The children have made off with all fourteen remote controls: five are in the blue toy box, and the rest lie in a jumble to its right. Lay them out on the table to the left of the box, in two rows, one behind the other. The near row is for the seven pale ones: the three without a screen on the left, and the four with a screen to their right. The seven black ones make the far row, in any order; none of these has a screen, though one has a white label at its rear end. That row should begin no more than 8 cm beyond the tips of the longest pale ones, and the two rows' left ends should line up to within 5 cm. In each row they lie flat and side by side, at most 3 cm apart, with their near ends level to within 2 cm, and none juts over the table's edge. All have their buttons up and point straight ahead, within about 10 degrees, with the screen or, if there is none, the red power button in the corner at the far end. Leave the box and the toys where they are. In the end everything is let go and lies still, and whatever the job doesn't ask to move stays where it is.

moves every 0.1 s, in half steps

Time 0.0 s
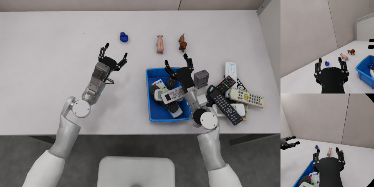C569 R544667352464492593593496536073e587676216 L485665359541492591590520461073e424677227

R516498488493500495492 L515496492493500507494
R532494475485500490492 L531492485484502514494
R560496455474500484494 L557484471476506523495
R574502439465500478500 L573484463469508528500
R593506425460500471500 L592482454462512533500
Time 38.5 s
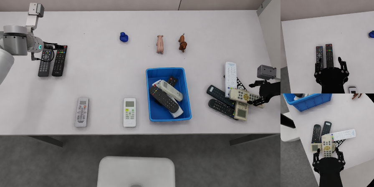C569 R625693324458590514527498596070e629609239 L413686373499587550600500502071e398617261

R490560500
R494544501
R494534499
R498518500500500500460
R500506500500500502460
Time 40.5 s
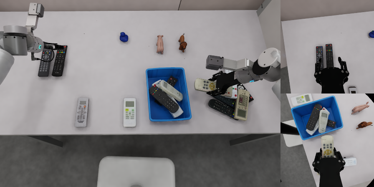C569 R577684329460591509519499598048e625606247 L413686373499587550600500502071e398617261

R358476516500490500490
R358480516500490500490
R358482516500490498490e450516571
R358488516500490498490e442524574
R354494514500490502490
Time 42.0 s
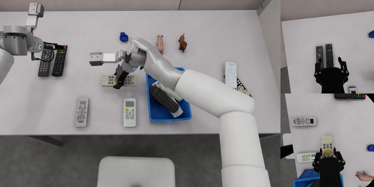C569 R484696338462592499499501600048e566622286 L413686373499587550600500502071e398617261

R490530502
R496510499
hold
hold
R500516502502498500490
R500532500504498501490
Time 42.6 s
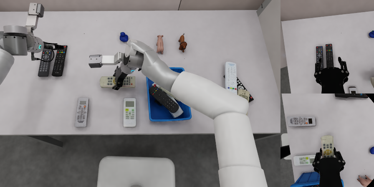C569 R483701339462592499498500600048e564624286 L413686373499587550600500502071e398617261

R500546498
R501548496
R500538498
R500528500
R500514502502500502514
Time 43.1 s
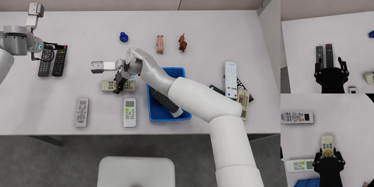C569 R482710339461592500498499600048e562629285 L413686373499587550600500502071e398617261

R500506500502500502514
R502500500500500500512
hold
R498472500
R500446500
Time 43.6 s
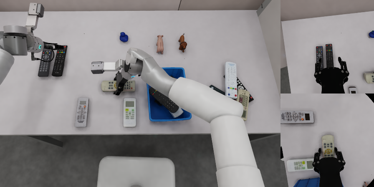C569 R483707338462592500498500600060e564628285 L413686373499587550600500502071e398617262

R502410502500502502507 L515496492497510504500e500482502
R506392503500502500507 L531490485495518507500e501476504
R559416509499522496505 L553486474490530513500
R614450510495542491500e589498486 L570488466485540516500
R644474511494550489500e601514473 L591488460485550516500
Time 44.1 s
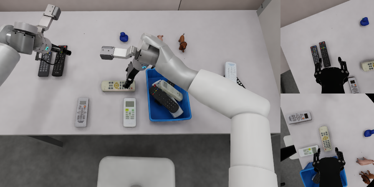C569 R499690340467594505519502598067e577620284 L425684367502591542597509477071e400611263

R635478503495550493500 L598488457483556516500
R637480503497550493500 L601492451483558516500
R637482503497550493500 L601494453484558514500
R646482511500550490500 L599498451484558512500e547442526
R656480512502554490500e573426461 L598498455486558510500e554442527
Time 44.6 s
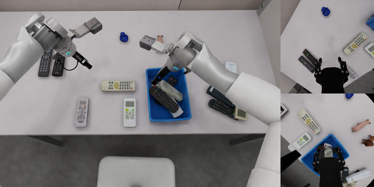C569 R532686340476596514561503579067e598613276 L452683355511596525571511430071e409601269

R662482513504556490500e572452453 L592500454488560510500
R656484512503552492500 L594504454489560508500
R647488507503550496500 L595510452489560504500
R643490506504552499500 L594512454490560502500
R641494506506552499500 L579518462492552501500
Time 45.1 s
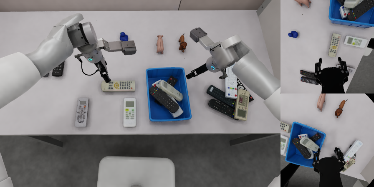C569 R570682343490596525591498542067e614608263 L477684343516598508524504403071e423594275

R643494506508552499500e540482450 L570522468494546499500
R647498507508552501500e536484451 L546528477494532499500
R650498509510552500500 L531528483494524499500
R635506507510548502500 L511518494498512500500
R617512504510542504500 L502508498
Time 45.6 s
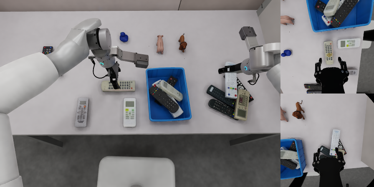C569 R602682346501594535600497503067e622607253 L486689338519598501501501400071e430596278

R587518502508532503500
R563520500504522501500
R531516499502510500500
R510508498
hold
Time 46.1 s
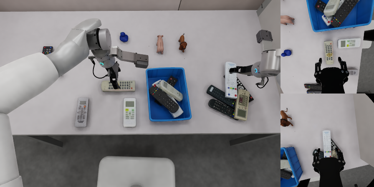C569 R615685346506592538599499486067e623608251 L486689338518598501501501400071e430597278

hold
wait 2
R502520500497502491500 L498520502
R500540500497502483500 L496538501
R496562501497500477500 L496560501498498500500
R500572502496500475500 L498570502
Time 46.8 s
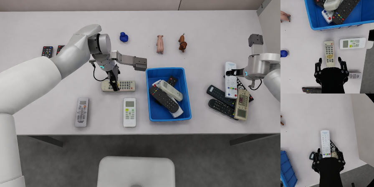C569 R616691347517591538598488485067e621610254 L486696339519598501502501400071e431600279

R500570502496498485500 L498570500
R503562505 L500562498
R506546501 L502546500
R504534501 L502534498
R502518502500500500460 L500516500500500502460
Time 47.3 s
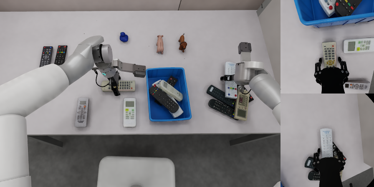C569 R617705348522590537597482486061e618615259 L485710339518598501502500400066e433609280

R500508502498500500460 L500506500500500502460e498514500
R500500502500500500460 L502498502500500500460e496510499
R500500500500500500460 L504498501498498498460
R500500500500500500460 L502498500500500498460
R500500500500500500460 L502500500500500498460
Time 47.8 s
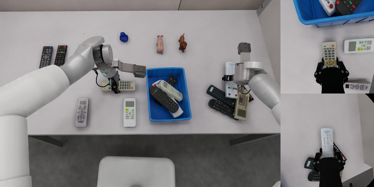C569 R617706348522590536597482486050e617615259 L485710339518598501502500400048e433610280

R500478500 L502480500
R500454500 L502462500
R499414506 L486442500500492500490
R497390508e518480478 L471434493500484502490
R464398511498486502490e508482489 L428448481499466504490
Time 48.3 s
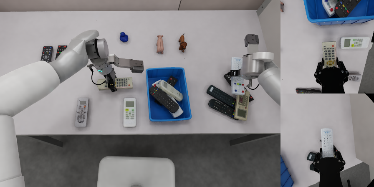C569 R617693347523591535597481486050e620611256 L482701338517599500508499400048e428604279

R428420507491472503490 L397464470499450504490
R388454505488456500490 L377478460499442504490
R366476503488446500490 L381478459499444504490e385506431
R353494497486440502490 L381482459500444502490
R355494497485440504490 L383484459502442500490
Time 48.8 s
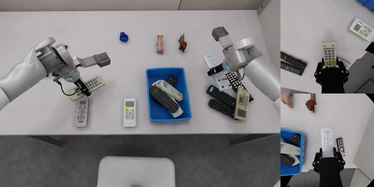C569 R590683346509595529595482527050e616608261 L453695329511599507555500416048e401602264

R354494499489440504490 L381490457502442500490
R359496498491442505490 L381490457502444500490
R359498494491440503490 L379494459502442500490e437514409
R361498496495440503490 L379496461504442499490e448506409
R359500496497440508490e435456542 L374500462504444501490
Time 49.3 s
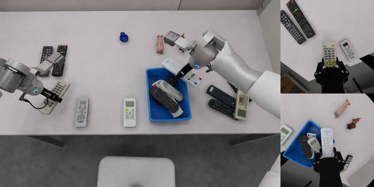C569 R553683345491597521567491573050e604603272 L422694319505599513590501456048e383608241

R361502494499440508490e429456541 L374502462504442499490
R369502498503440505490 L392508467506450499490
R365504497503440507490 L403514471506456499490
R363506497505442509490 L435518478504468499490
R365508497506442511490 L452520484502476500490
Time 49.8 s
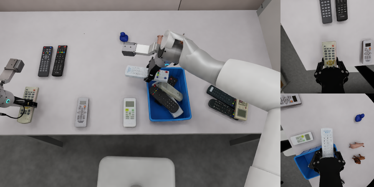C569 R514685343472595511514493599050e584597282 L395697311500598518600501498048e376611223

R363514495508442511490e431532526 L479514493500488500490
R365520495510444512490e430544523 L490506496
R384534492508454515490
R412546494508464511490
R458554497503482505490
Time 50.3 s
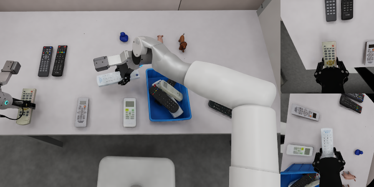C569 R487693341459591504474484595050e569606287 L393698310499598518600501502048e376611222

R486554498
R502532502
R500510500e502514500
hold
R498498502
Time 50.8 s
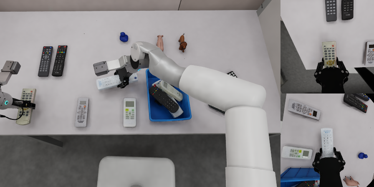C569 R486699341459591504473484595050e567610287 L393698310499598518600501502048e376611222

hold
R498496502
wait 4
R502516498 L500516500
R504534499 L500534498
R505550497 L501548494
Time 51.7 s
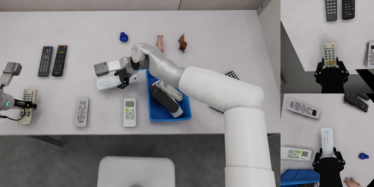C569 R486701342459591504473484595050e567612287 L393701310499598519600501502048e376612223

R505554497502500500490 L501552494
R502544498 L501542496
R502534498 L499532496
R500518500500500500514 L498516498498500500514
R502510498500500500514 L500508498498500500509
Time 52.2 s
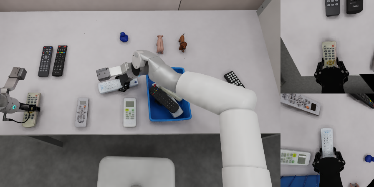C569 R486709341458591505473483595055e565617287 L393710310499598518600501502052e377612225

R502504500500500498512e502512498 L500502500498500500507
R502504498e504512499
R498478498 L500480498
R500454498 L502458498
R502416502500500500508 L520438511502510500511
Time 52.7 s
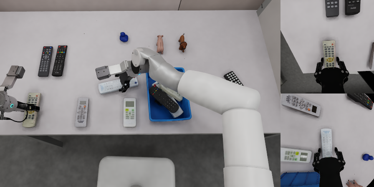C569 R487704341459591504473484595064e569614286 L394705309499599517600501501057e377611226

R500392502500498502508 L542434519500518500511
R549404498510490498505 L582444533500534500508
R599428487518482491500e605454476 L611458544500544500500
R631456480518478487500e621468462 L625466544498550500500
R627466475516478490500 L623470544498550502500
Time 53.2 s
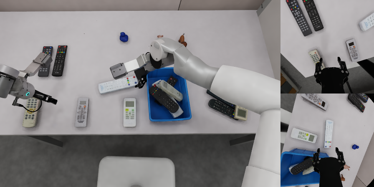C569 R506686338464593509460476588070e588603281 L417693318504599515595501467066e381608238

R632476474516478490500 L620472545498548500500
R638482475516478488500 L622474546498548500500e557460590
R638484475516478486500 L620476545500548500500e565454589
R637486477514480486500e591500421 L616478547502548500500
R637490477514480486500e586512416 L616482545500546500500
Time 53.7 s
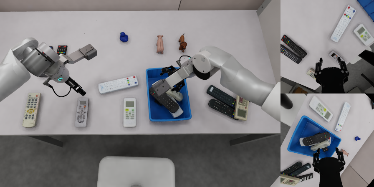C569 R541682332472595515439470574070e612598264 L449688329511599511572499430066e397600259

R633490478514480488500 L618484545500546500500
R635492477514478486500 L618488545502548498500
R639494477514480486500 L616492547504548499500e610470562
R639498477514480486500 L603500542504540501500e603482551
R639498479515480484500e541530409 L585506538504534501500
